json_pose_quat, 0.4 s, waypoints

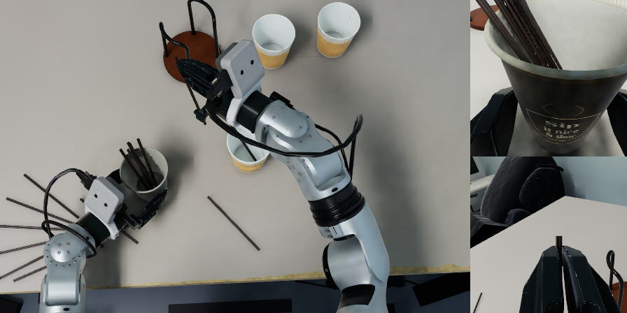R 429 53 239, 59 80 -8, 78 -59 -21, 3. L 328 124 41, 74 -63 -26, -65 -76 1, 61. Camera 65 -18 939, 32 0 -95, 1 -100 0
{"right": {"position": [0.429, 0.053, 0.239], "rotation": [0.367, -0.687, -0.261, -0.571], "gripper": 0.003}, "left": {"position": [0.328, 0.124, 0.041], "rotation": [0.214, 0.746, -0.270, 0.571], "gripper": 0.061}}

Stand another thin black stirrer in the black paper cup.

{"right": {"position": [0.401, 0.105, 0.242], "rotation": [0.404, -0.637, -0.272, -0.598], "gripper": 0.000}, "left": {"gripper": 0.058}}
